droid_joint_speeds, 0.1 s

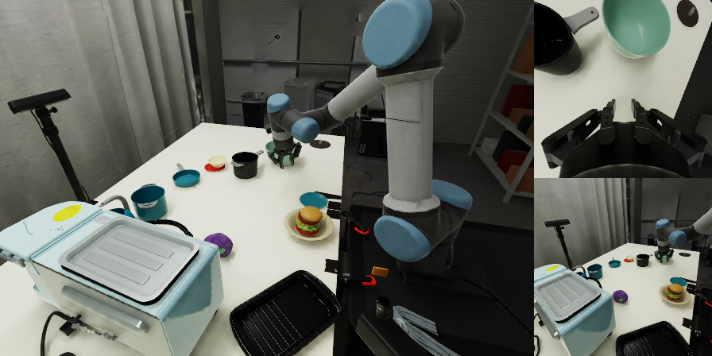R joints -220 -73 117 -144 -108 19, 457 -301 100, -7 -34 -94, -86 -45 23, 32. Camera 298 660 608, 21 -83 -51, -97 -24 0

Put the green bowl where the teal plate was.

[-0.08, 0.38, -0.76, 0.54, 0.08, -0.79, 0.63]
